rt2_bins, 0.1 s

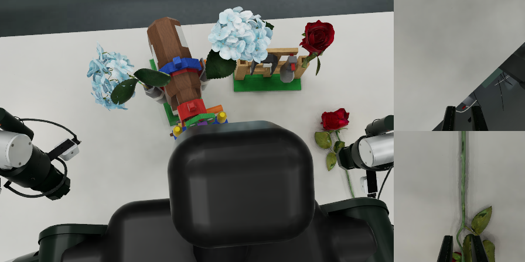R 198 -426 64, 5 0 -100, -12 99 -1, 21. L 167 357 201, -28 -21 -94, -60 -72 34, 16. Camera 60 26 1192, 22 -2 -98, -8 -100 0

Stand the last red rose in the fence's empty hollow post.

0 128 128 120 127 129 127 216 128 128 128 128 128 128 208
